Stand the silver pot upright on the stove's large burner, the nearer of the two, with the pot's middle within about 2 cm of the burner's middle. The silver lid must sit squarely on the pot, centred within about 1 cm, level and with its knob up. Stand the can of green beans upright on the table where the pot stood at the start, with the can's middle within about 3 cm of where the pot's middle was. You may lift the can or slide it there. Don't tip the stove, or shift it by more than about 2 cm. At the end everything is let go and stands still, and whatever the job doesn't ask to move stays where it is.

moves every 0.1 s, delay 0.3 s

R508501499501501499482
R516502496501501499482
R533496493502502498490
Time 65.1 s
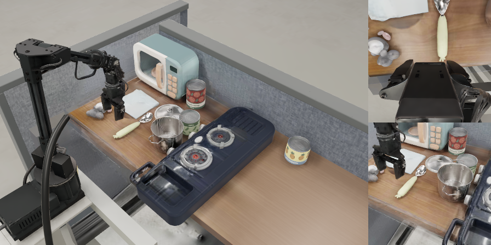C543 R449684451490599490435501576052

R550490491504503497500
R560485489505506496500
R562484487504506495500
R556491487503505496500
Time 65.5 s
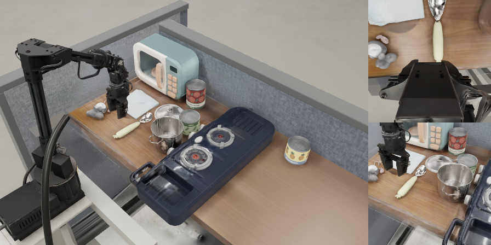C543 R455683451491599493435500576035

R548499487502505497500
R530508489500504499500
R517513491
R509510494
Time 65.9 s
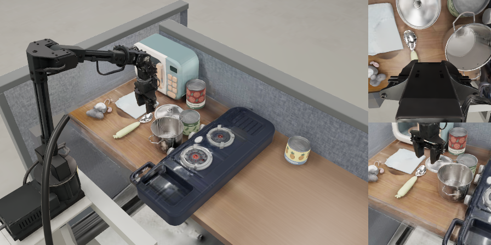C543 R476677449497600501439498579035

R506505495
R505503495
R506502495
R505501495
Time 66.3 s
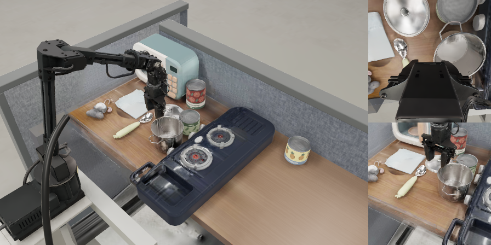C543 R481680447496600500441498581035

R505502495
R504501496
R502501497
hold
hold
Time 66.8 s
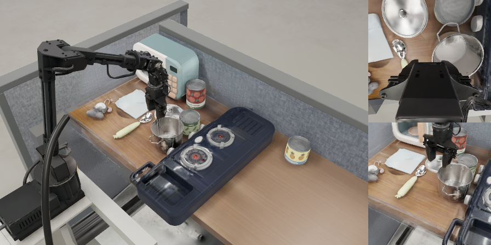C543 R482680447497600500441498581035

hold
R501507499
R503515499
R503522498
R501525497
R499521497
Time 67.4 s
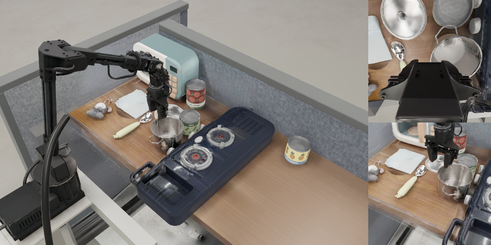C543 R483681447498600501441498581035

R498515498
R499508499500500500465
R499503499500499500465
R499501499500500501479
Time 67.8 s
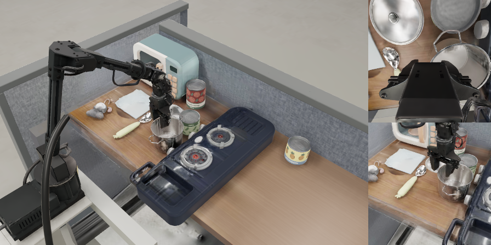C543 R484689447498600501441498581035

R499501499500500501495
R498501499
R499501499
R499496500
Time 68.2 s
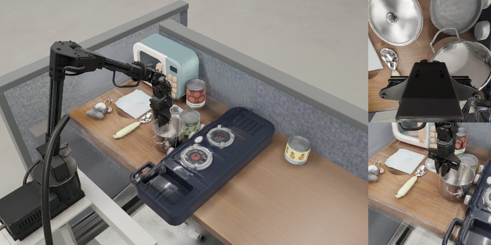C543 R485690447499600501441498580005

R499490500
R499479500
R499470500
R501469501
R503472503
R502483501
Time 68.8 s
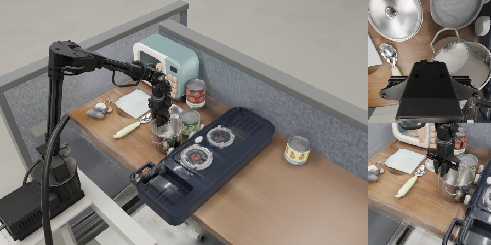C543 R483688445496600498440499580005

R501491501
R501494501
R501494501
R501494501
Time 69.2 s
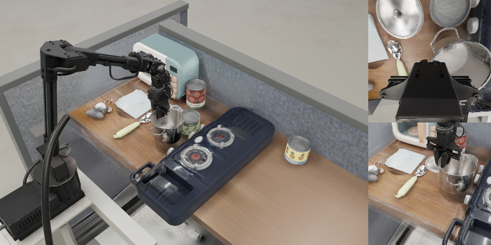C543 R484681446497600499440499580005

R501494501
R501495501
R500497500
hold
hold
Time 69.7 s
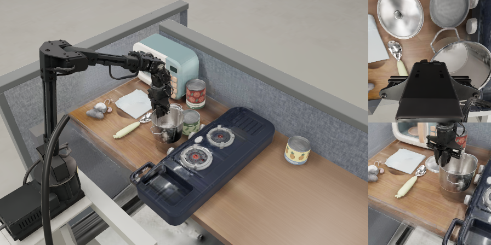C543 R484680446497600500440499580005

hold
R501491498
R502483497
R514474484
R524468472
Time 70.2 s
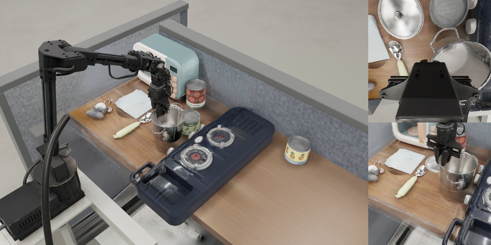C543 R484680445497600499440499580005

R534478458
R539490452
R533507456
R528519462
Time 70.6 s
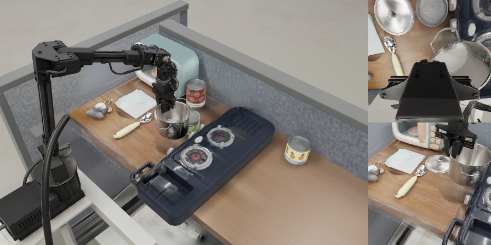C543 R490670438498600499438499579005

R516526479
R507525491
R501519499
R499515501
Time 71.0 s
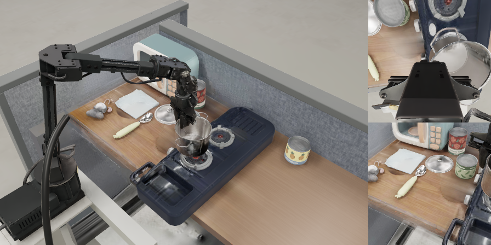C543 R502671422498600499440500580005

R499509501500500501518
R499506501500500501518
R499505502500499500514
R499505502
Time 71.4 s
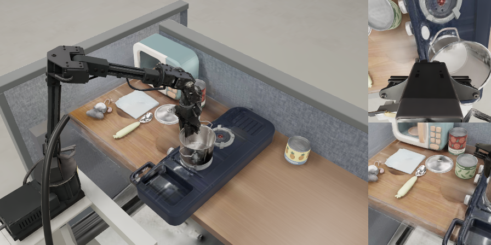C543 R504675421499600500440500580007

R499504501
R498505501
R499504501
R499503501
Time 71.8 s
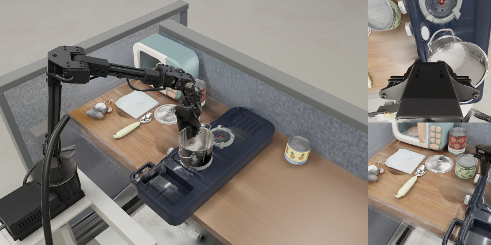C543 R504676421499600500440500580022

hold
hold
hold
hold
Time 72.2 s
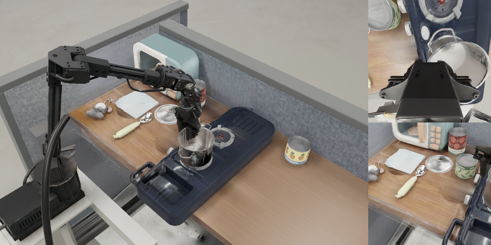C543 R504676421499600500441500580022

hold
R500491500
R500482500
R500471502
R500463503
R497472520501500498513
R492487536501500499513
R485504551500498500508
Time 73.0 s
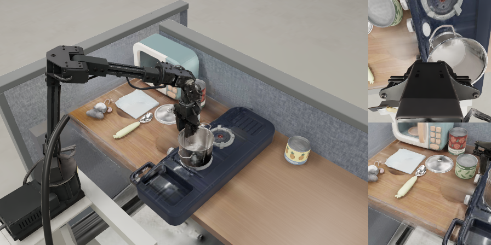C543 R503672421497600499440499580022

R480514564500495500500
R479523566500494501500
R481526564500494500500
R482530561500495500500
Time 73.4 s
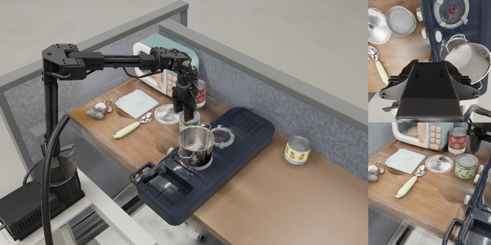C543 R501668432498600500443499582034

R481533560500495500500
R482534551500495500500
R484533542500496500500
R489526527
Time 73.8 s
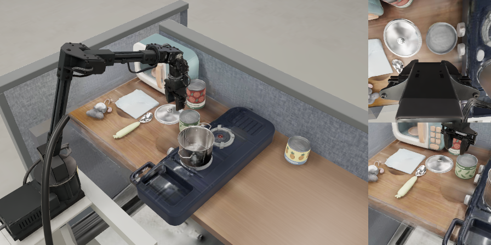C543 R495678455497600500440498580034

R492519516
R495509509
R497501506
R497498506
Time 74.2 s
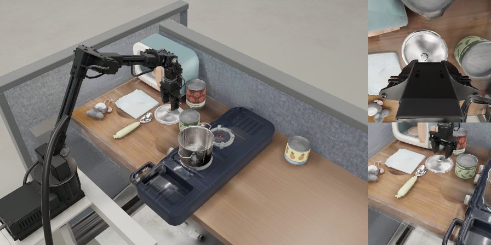C543 R491690467496600500438497579034

R497498506
R497498506
R496498505
R496499504
R498499503
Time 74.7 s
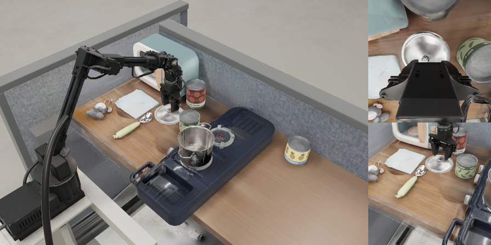C543 R491692468496600500438497579034

hold
hold
hold
hold
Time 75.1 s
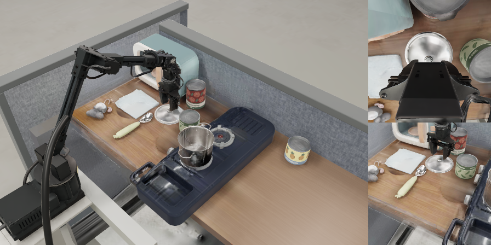C543 R490692469497600500437498578034

R500506501
R500512502
R499517501
R499518500
R499513500
R498509500
R499505500499500500465
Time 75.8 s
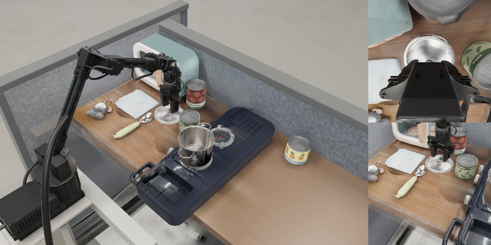C543 R491695470498600501438498578034

R499502500499499500465
R499502499500499501479
R498502499500500501485
R498503499500500501485
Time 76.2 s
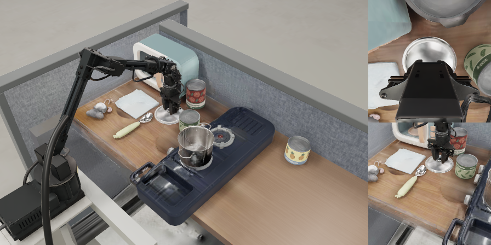C543 R491698470498600501438498578019

R499502500500500501485
R499496500
R499491499
R500480500
R499471500
R501468501
R502471501
R501484500
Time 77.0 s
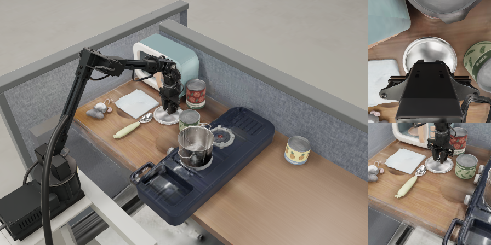C543 R490696469496600499438499578016

R501492500
R501495500
R501495500
R501495499
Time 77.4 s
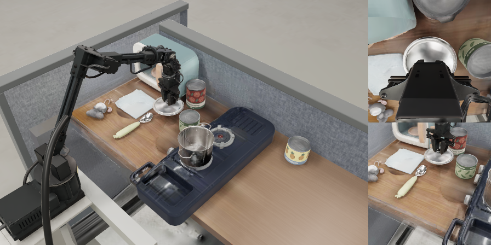C543 R490688470497600500437499578016

R501495500
R501496500
R501498500
hold
hold
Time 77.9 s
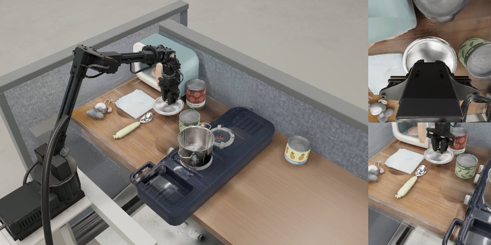C543 R490688470497600500437499578016

hold
R502491496
R503482493
R509468478
R515460463
R522460448501503499490
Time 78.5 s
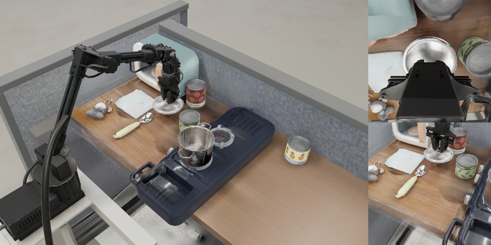C543 R490686470497600499437499577016

R527466437500505499490
R526472433500505500490
R524475433500505501490
R524480432501505501490
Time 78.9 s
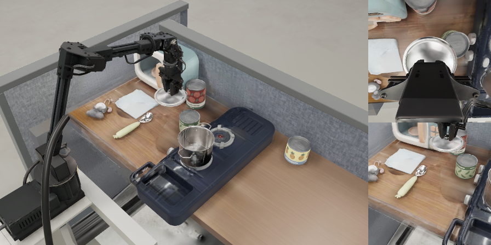C543 R494670458499600500433500574016

R525485431501505500490
R522494436500505500490
R519503441500505501490
R512511460500505501490
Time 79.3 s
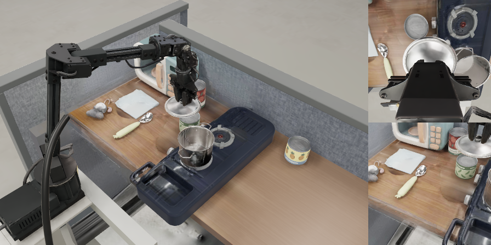C543 R503661434500600500433500574016

R507516476501505501490
R503513489
R501507493
R502505494
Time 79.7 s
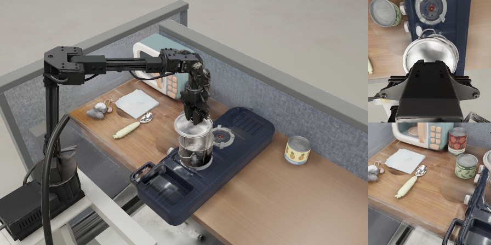C543 R508661417499600499435500576016

R502504494
R502504493
R502504494
R502503495
R501502497
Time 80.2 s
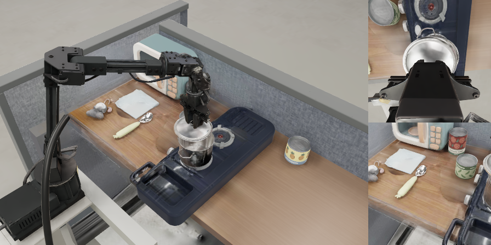C543 R508662416499600500435500576016

hold
hold
hold
R503505495
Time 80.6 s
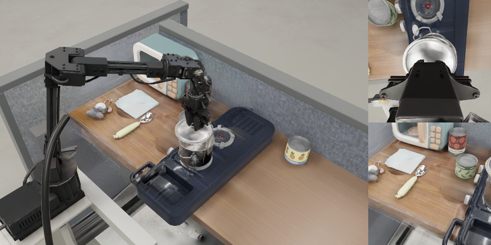C543 R509663415499600500436499577016

R506510490
R504512491
R502511495
R500507499
R499504500
R500502500499500500514
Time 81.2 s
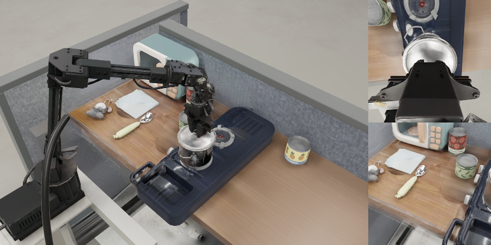C543 R511666412499600500436499577016

R500501500499500500512
R500500500500500500510
hold
hold
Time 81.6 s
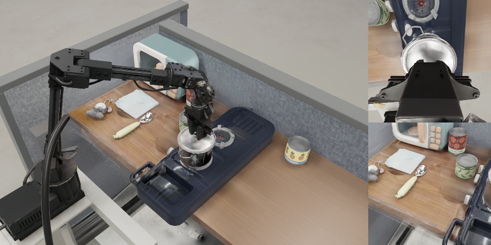C543 R511668412498600500436499577022

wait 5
R500491500
R500481500
R498476509
R497474518
R493487540
R489500559500499499500
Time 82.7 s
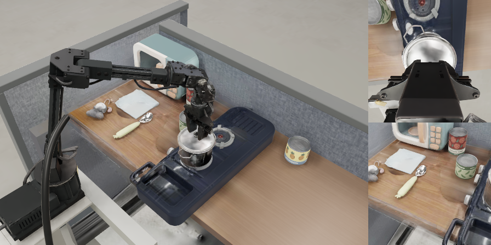C543 R510666412497600500436498577027

R483514573499496500500
R482521575499496500500
R483530570500497501500
R484534568500497500500
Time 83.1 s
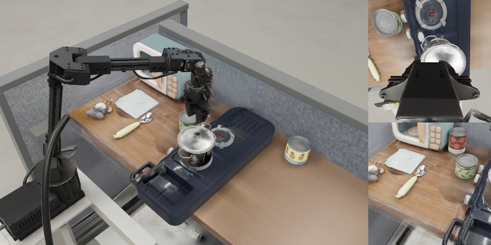C543 R509662424498600501442498581027

R485536557499497500500
R485538548499496500500
R489530530499496500500
R492522518499497500500
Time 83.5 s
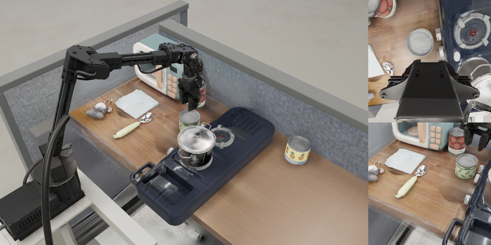C543 R505673447497600501444497583027

R494509511
R494502508500497499500
R494499508500496499500
R494499508499497499500
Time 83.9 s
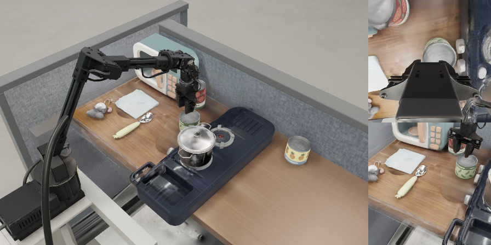C543 R503684456496600501444497583027

R494498509
R493499508500497500500
R494499506
R497499503
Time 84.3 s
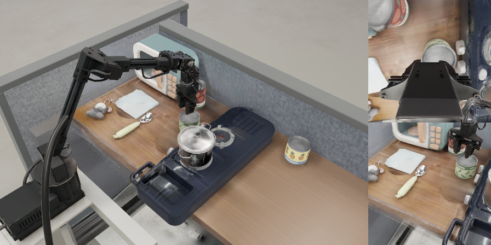C543 R503684456497600501443498582027

R499499502
hold
R499505502
R500510502
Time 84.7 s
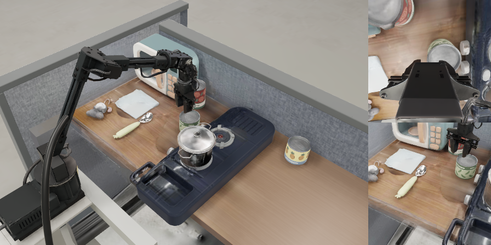C543 R502685458497600501442498581027

R500514501
R500517500
R500513500
R499510500
R499506500499500500473
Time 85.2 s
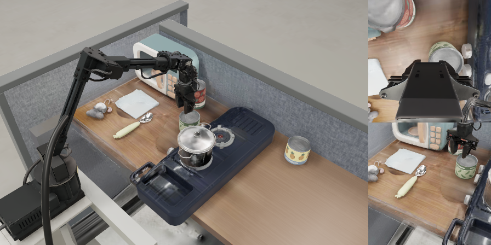C543 R502687459499600502441498581027

R499504500499500500473
R500503499500500500486
R499503499500500500495
R499503499500500500495
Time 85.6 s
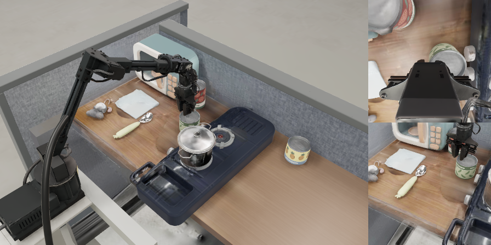C543 R502689459498600502441498581010

R499503499499500501495
R499497499
R500491499
R501480500
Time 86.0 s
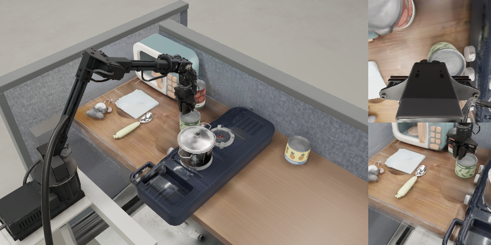C543 R502689459499600502441498581006

R500470500
R502470500
R503471501502500498495
R502483501
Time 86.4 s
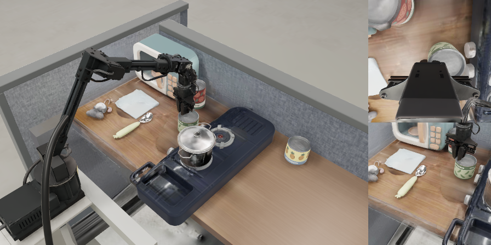C543 R501688458495600499441498581006

R502491500
R501494500
R501494499
R501494499
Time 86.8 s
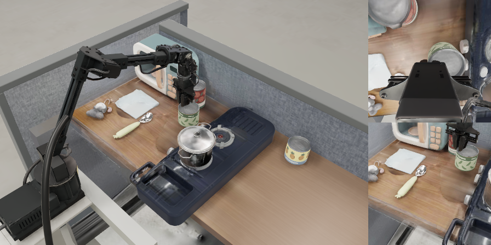C543 R501681459497600500441498581006

R501494499
R501496500
R501497500
hold
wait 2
